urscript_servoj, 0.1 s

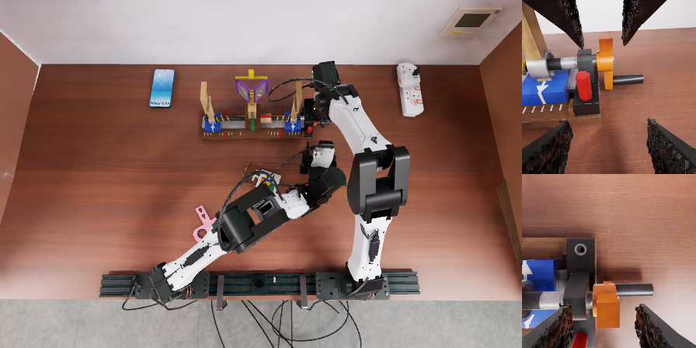R joints 10 128 103 -44 5 8, 511 -172 83, 37 -3 -93, 2 -100 3, 39. L joints -59 144 85 36 -51 -18, 414 -172 49, 97 -8 -25, -8 -100 -2, 51. Camera 38 5 903, 31 0 -95, 0 -100 0
servoj([0.1796, 2.2286, 1.8013, -0.7751, 0.0910, 0.1328]) # right
rq_move(141) # right
servoj([-1.0301, 2.5150, 1.4779, 0.6316, -0.8941, -0.3062]) # left
rq_move(109) # left

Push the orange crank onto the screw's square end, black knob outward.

servoj([0.1854, 2.1998, 1.8057, -0.7936, 0.0978, 0.1374]) # right
rq_move(142) # right
rq_move(105) # left
